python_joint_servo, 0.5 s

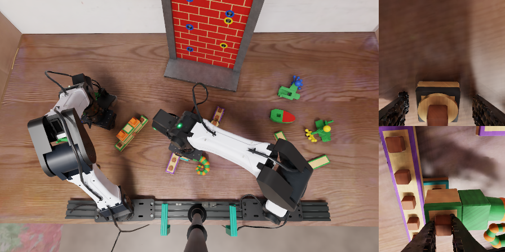R joints 57 105 79 -63 -1 77, 188 35 88, -1 1 -100, -35 -94 -1, 13. L joints 17 111 69 -48 1 36, 320 355 14, 0 0 -100, -31 -95 0, 52. Camera 0 21 873, 34 1 -94, 0 -100 -1
right.servo_j([1.001, 1.834, 1.385, -1.098, -0.021, 1.339])
right.gripper.move(0.013)
left.servo_j([0.300, 1.934, 1.202, -0.842, 0.025, 0.623])
left.gripper.move(0.052)

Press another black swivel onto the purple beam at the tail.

right.servo_j([1.012, 1.854, 1.393, -1.083, -0.014, 1.341])
right.gripper.move(0.000)
left.servo_j([0.297, 1.934, 1.198, -0.839, 0.027, 0.619])
left.gripper.move(0.021)
